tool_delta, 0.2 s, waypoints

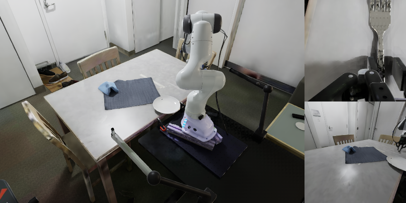R 330 963 1393, -20 93 -30, -82 0 57, 25. Camera 978, 0 65 76, 100 0 0

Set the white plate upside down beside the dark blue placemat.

R502499499500500500501
